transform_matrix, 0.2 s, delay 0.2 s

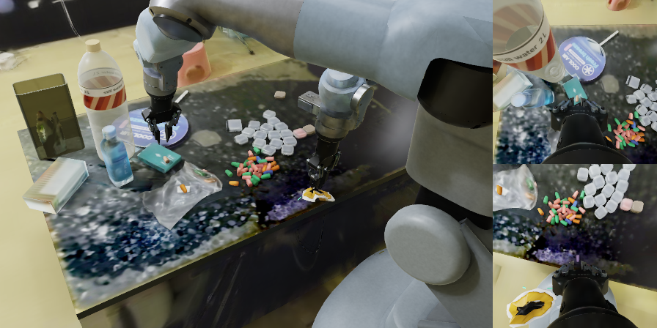R 315 -17 21, 8 0 -100, -1 -100 0, 23. L 671 181 82, 23 -7 -97, -29 -96 0, 21. Camera -129 682 762, 54 -55 -64, -71 -71 1
right matrix: 0.997 -0.007 0.076 0.315 -0.007 -1.000 0.001 -0.017 0.076 -0.001 -0.997 0.021; gripper: 0.023
left matrix: 0.931 -0.285 0.229 0.671 -0.278 -0.958 -0.065 0.181 0.238 -0.003 -0.971 0.082; gripper: 0.021

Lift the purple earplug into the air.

right matrix: 0.997 -0.004 0.082 0.318 -0.003 -1.000 -0.003 -0.018 0.082 0.003 -0.997 0.013; gripper: 0.022
left matrix: 0.931 -0.286 0.228 0.671 -0.278 -0.958 -0.064 0.181 0.237 -0.004 -0.972 0.082
